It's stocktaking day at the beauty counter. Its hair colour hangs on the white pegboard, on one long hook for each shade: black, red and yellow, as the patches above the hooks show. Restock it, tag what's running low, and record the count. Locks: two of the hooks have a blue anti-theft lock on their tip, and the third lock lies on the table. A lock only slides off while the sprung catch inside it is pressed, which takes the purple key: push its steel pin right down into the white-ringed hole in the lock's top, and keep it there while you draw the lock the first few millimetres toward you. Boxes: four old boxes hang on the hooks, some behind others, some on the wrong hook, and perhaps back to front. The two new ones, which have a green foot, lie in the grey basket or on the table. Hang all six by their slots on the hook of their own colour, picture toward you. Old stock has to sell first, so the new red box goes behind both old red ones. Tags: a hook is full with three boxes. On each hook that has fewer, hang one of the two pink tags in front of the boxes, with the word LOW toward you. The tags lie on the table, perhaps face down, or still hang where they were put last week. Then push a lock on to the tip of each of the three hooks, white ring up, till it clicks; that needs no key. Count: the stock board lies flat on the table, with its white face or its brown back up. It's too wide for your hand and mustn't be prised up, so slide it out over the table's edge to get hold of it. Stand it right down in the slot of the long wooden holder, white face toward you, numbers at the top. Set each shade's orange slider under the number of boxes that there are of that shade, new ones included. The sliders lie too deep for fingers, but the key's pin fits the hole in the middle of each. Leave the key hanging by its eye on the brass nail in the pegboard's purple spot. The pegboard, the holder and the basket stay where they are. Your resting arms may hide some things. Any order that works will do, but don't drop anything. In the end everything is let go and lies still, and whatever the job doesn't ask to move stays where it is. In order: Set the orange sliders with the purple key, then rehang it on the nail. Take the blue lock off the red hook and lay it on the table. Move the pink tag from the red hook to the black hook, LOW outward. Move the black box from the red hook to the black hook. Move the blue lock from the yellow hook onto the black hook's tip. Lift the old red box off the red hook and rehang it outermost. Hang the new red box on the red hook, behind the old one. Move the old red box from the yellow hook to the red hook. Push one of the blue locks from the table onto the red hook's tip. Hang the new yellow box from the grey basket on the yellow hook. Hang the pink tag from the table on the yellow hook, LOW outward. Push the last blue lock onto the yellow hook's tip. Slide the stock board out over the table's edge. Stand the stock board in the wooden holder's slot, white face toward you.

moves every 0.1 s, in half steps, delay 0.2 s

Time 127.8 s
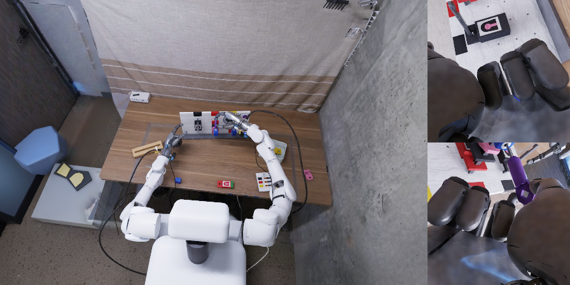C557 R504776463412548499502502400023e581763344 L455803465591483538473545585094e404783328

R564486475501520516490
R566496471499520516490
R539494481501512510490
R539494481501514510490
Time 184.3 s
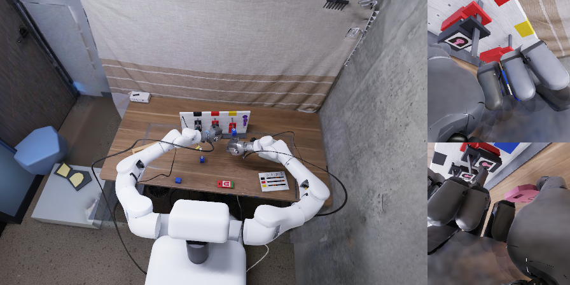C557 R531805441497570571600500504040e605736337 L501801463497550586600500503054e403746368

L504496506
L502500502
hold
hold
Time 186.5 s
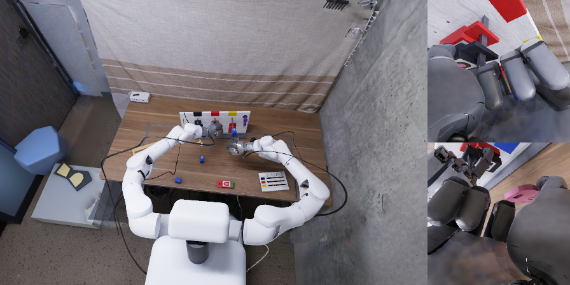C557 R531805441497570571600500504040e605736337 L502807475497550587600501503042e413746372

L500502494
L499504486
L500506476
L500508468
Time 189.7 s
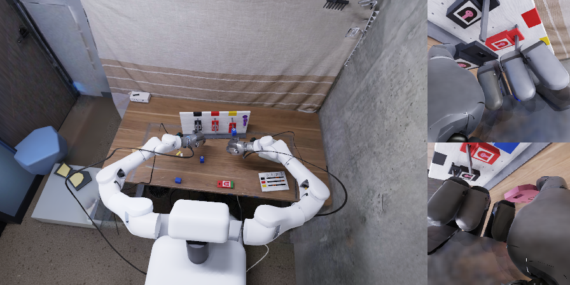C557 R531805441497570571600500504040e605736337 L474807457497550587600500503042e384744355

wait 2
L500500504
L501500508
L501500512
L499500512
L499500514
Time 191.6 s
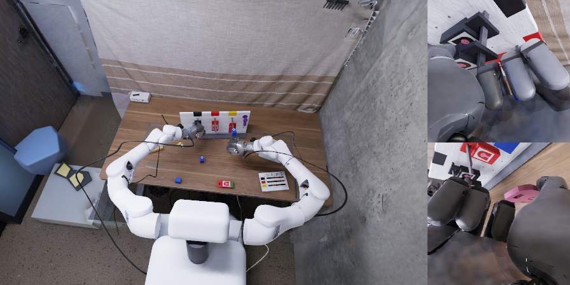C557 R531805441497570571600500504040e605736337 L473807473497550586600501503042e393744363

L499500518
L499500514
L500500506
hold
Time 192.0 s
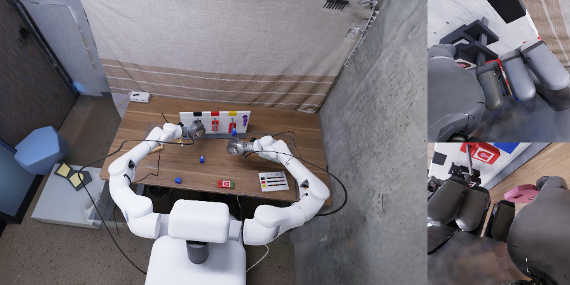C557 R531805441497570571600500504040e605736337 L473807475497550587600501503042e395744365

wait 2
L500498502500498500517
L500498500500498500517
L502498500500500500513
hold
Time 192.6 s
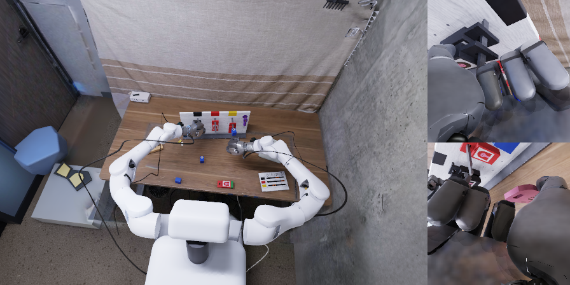C557 R531805441497570571600500504040e605736337 L474807476497550587600501503050e395744365

hold
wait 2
L499492482
L499480466
L501476456
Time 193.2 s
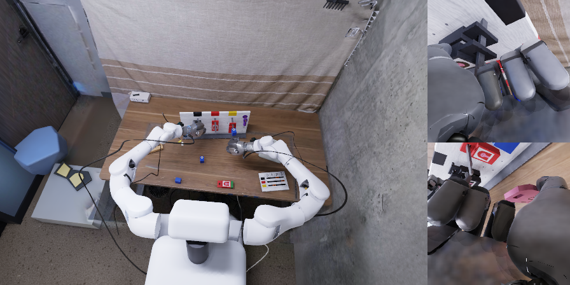C557 R531805441497570571600500504040e605736337 L474806475497550587600501503051e394743364

L501478454
L510496449489492491500
L520514446480482479500
L524526444476478478500
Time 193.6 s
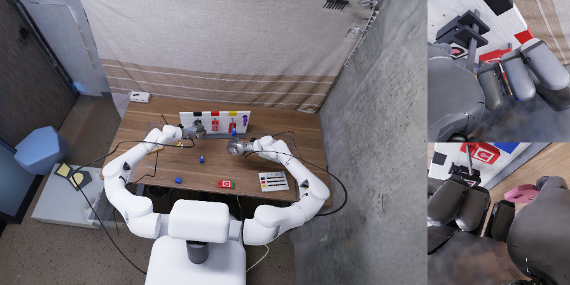C557 R531805441497570571600500504040e605736337 L475802466496552585600498506051e389743360

L524530444476478478500
L526526446476478478500
L524526446476478478500
L524526444476478478500
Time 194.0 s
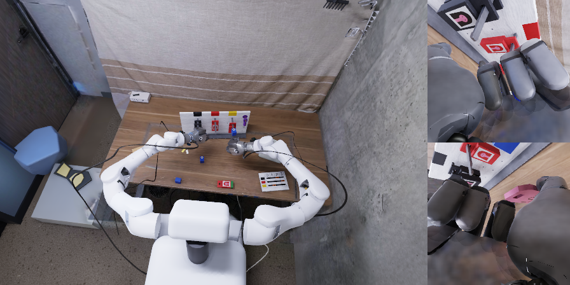C557 R531805441497570571600500504040e605736337 L480806455493567574596484524051e387748356

L524526444476478476500
L526528444476478476500
L524528444476478478500
L526528442476478478500
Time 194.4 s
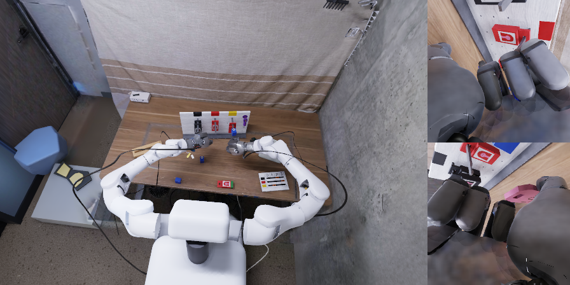C557 R531805441497570571600500504040e605736337 L486811444495581558585473545051e386755350

L528526442476478476500
L528528440476478476500
L528528440476478476500
L530528440474480476500
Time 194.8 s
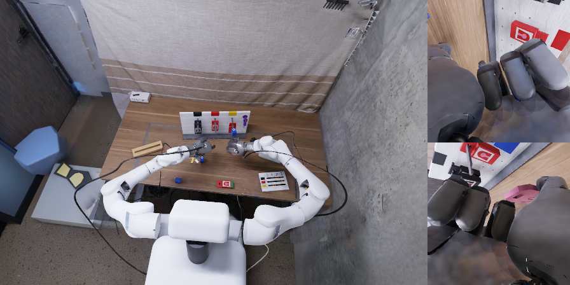C557 R531805441497570571600500504040e605736337 L491815434501590544571468563051e386761343

L530528440474480476500
L528526442474478478500
L528526440474478476500
R470500506 L526522446478482480500
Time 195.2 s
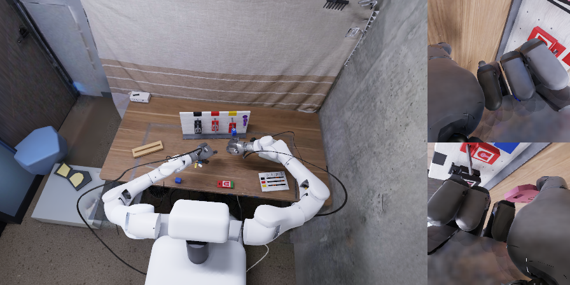C557 R531805441497570571600500504040e604736338 L496819423511595529555470578051e387767336

R441500514 L522522452483484483500
R425496514 L521518458483484483500
R459498509 L514512471489490489500
R461498511 L512512473489492491500
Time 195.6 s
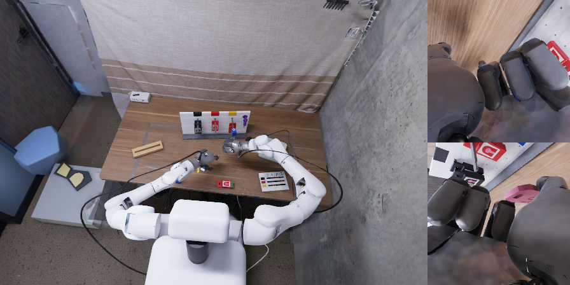C557 R522806443497570571600500504040e601738341 L500823416519596520543474586051e389772331

R447498518 L514512469487488487500
R425494518498500502490 L519516460483486483500
R459494511 L514512471489492489500
R463496513 L512510475489490491500
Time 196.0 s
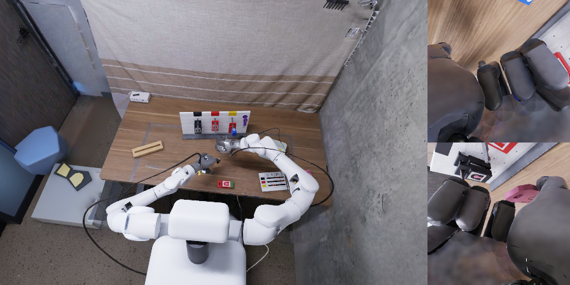C557 R510806445497571570600501504040e595740347 L503825410526596513534478592051e390776326

R449498518 L514510471487486487500
R425494518 L521516458483486483500
R459496513 L514512471489492489500
R463498513 L512510475489490491500
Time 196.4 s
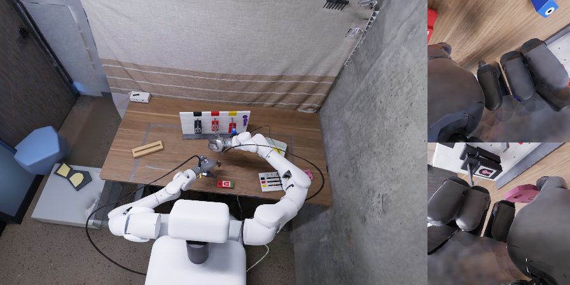C557 R499805448497571570600501504040e589742353 L505827405533594507525484596051e392779321

R449498518 L514510471487486487500
R425494518 L521516458483486483500
R459494513 L514512471487492489500
R465498513500500500490e472490522 L512510475489490491500
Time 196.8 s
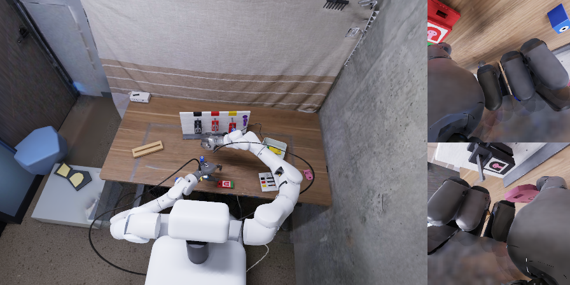C557 R488805450496571570600501504040e581743358 L508829400540591502516490598051e395782316

R459498517 L512508477489488489500
R449496514 L516512469487490487500
R463498513 L510510475489492491500
R477500512 L507508483494492494500
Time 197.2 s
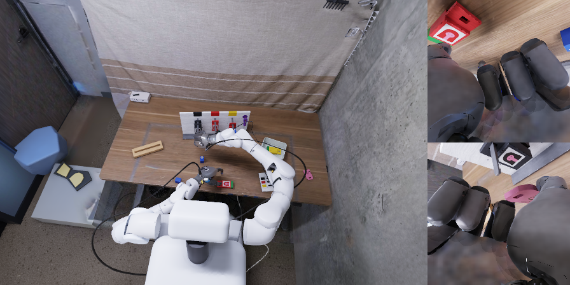C557 R479805453496571570600501505040e574743362 L511831395547588498509497600051e397784311

R485498515 L505502490498496496500
R496496520 L502502494
R500496522
R500498520
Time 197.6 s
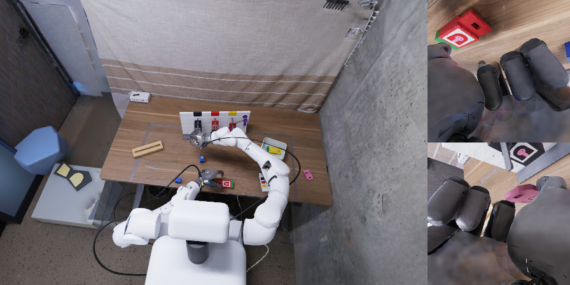C557 R476805455496571570600501504040e569742365 L512832393549587498506499600051e399785308

R497498518
R499498518
R499496518
R501496512
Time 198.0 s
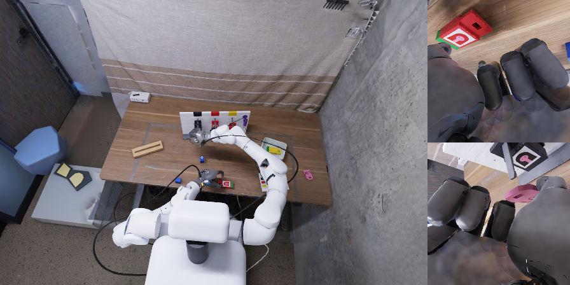C557 R475805459496571570600501504040e567741366 L511832393549587498506499600051e399785308

R500496506
hold
hold
hold
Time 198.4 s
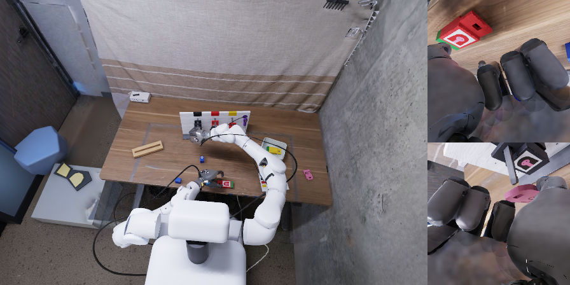C557 R475805460496571570600501504040e566740367 L511832393549587498506499600052e399785307

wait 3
R500500502
R500500504
R500500506
R501500508
R501500512
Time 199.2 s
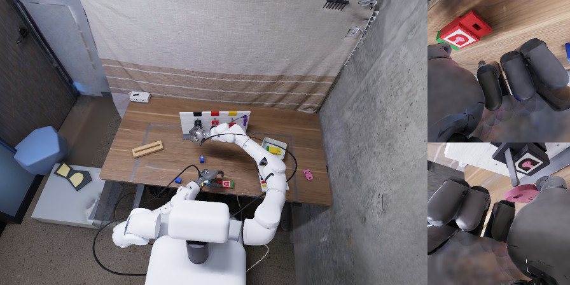C557 R475805460496571570600501504040e565740367 L511832393549587498506499600052e399785307

R501500516
R500500520
R500500524
R500502526
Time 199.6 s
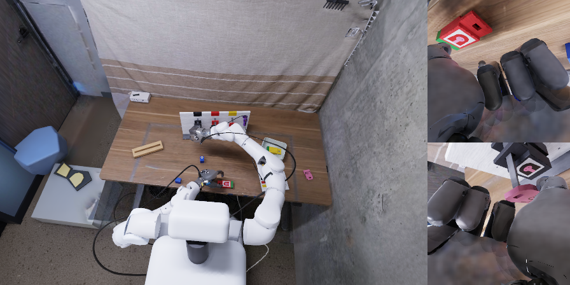C557 R475805463496571570600501504040e563739368 L511832393549587498506499600052e399785307

R502502524
R501502520
R501500516
R501500516
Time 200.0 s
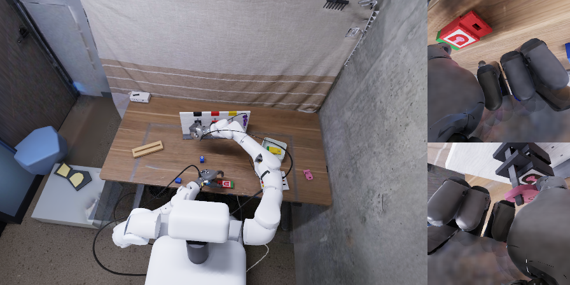C557 R475805468496571570600501504040e558737370 L511832393549587498506499600052e399785307

R501502516
R501502516
R501502510
R502500504
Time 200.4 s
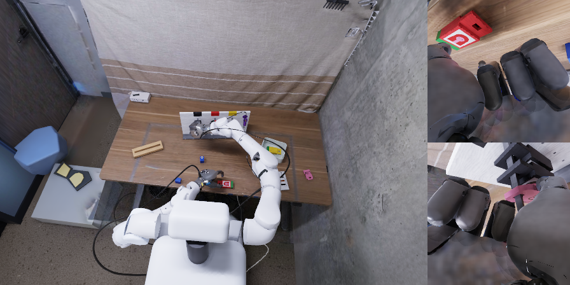C557 R475805471496571570600501504040e556735371 L511832393549587498506499600052e399785307

hold
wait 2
R502502500498500500516
R500502500498500500516
R500500500500500500513
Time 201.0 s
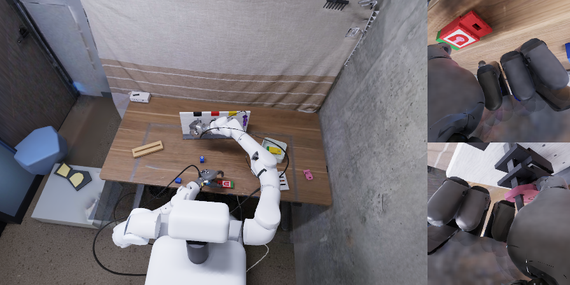C557 R475805471496571570600501504040e555735371 L511832393549587498506499600052e399785307

hold
hold
hold
hold
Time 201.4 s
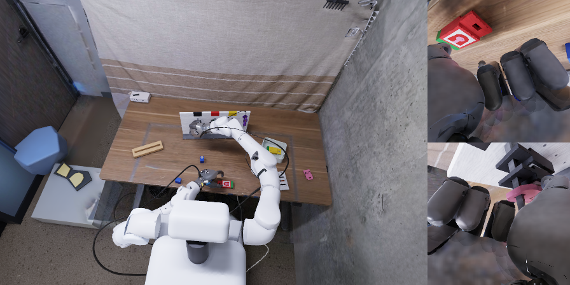C557 R474805471496571570600501504050e556735371 L511832393549587498506500600052e399785307

R503488486
R502474472
R497462464
R493460462
R526440470504496502491
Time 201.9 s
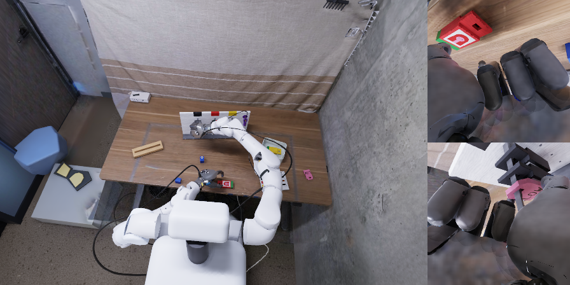C557 R476801467497571570600501503050e562735370 L511832393549587498506499600052e399785307

R556418478508494501491
R583412484514496501500
R583416480516494501500
R574444476512494501500
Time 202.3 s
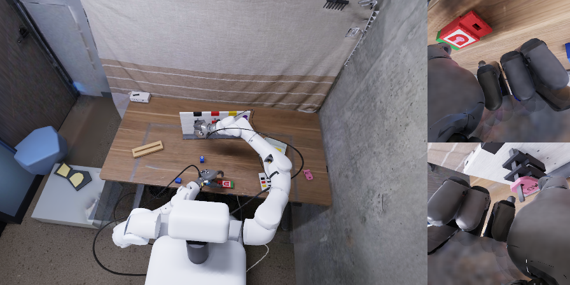C557 R486788462495568573600501506043e575733365 L511832393549587498506499600052e399785307

R565462479512494501500
R561472481512494501500
R539484485506496502500
R541498487506498502500
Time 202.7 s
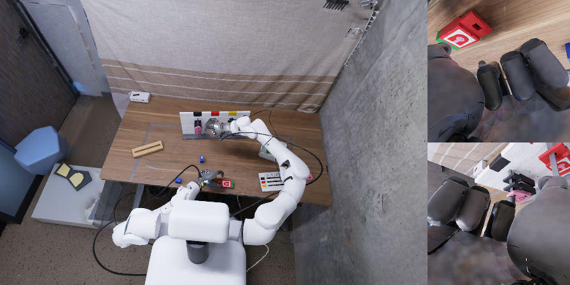C557 R502780458492562578600500509043e589731357 L511832393549587498506499600052e399785307

R553504484510496501500
R573512481510496499500
R541508483506496502500
R535518485506498502500
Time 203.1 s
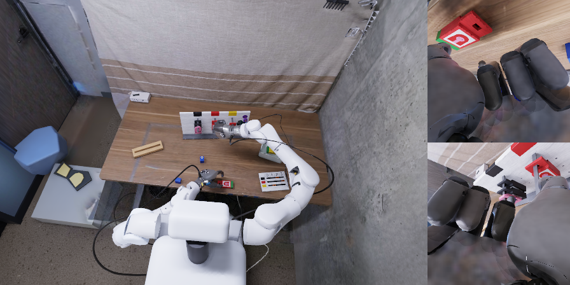C557 R515780455491557582599500511043e598732348 L511832393549587498506499600052e399785307

R545530483508496501500
R561540481506498500500
R541530485
R525526488504496502500
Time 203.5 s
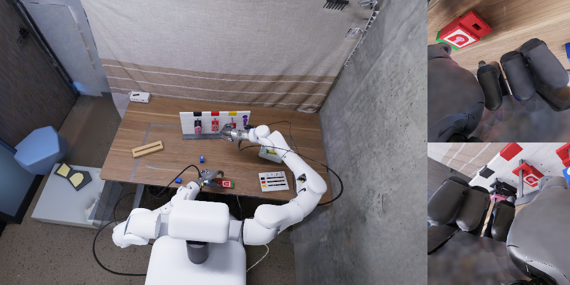C557 R524785453489553584599500513043e603734341 L511832393549587498506499600052e399785307

R521526492504496502500
R527532492502500500500
R519524493
R514518493
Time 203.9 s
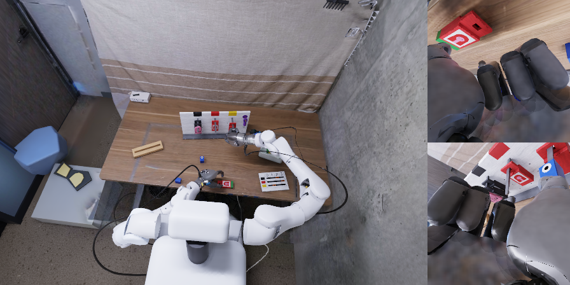C557 R529789452488551585599500514043e605735337 L511832393549587498506499600052e399785307

R512516495502498500500
R512512497
R512514495
R510512495
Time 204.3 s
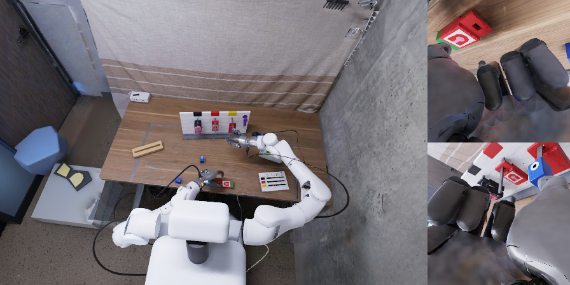C557 R531792451487549586599499515043e606736335 L511832393549587498506499600052e399785307

R510512495502500502500
R506508498
R504508498
hold
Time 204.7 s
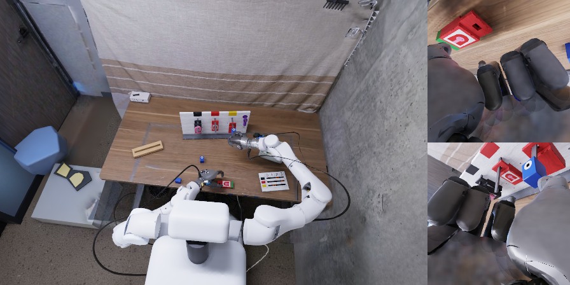C557 R533794450487549586599500515043e606736334 L511832393549587498506499600052e399785307

hold
hold
R496514522
R493528547498498500500
R492528549
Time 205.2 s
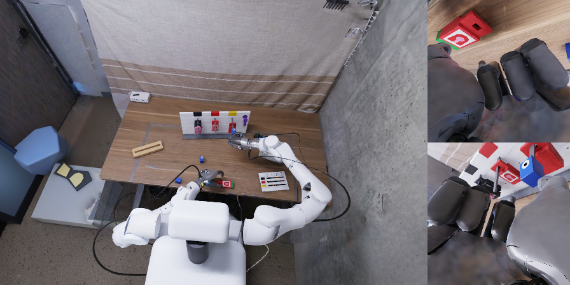C557 R533795452487548587599500515043e605737335 L511832393549587498506499600052e399785307

R497518544
R499512536
R496510530
R499504518
